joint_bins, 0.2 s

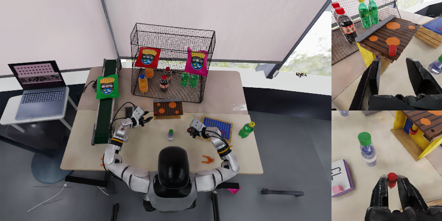R joints -34 -59 13 -17 32 49 51, 316 -115 128, 38 65 -66, 89 -46 6, 14. L joints -47 60 -27 11 -54 25 -40, 394 116 169, 56 -76 -33, -80 -60 0, 37. Camera -146 44 1126, 51 -2 -86, -1 -100 2

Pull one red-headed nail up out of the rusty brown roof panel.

137 122 140 127 119 119 135 0 128 128 128 128 128 128 128 114
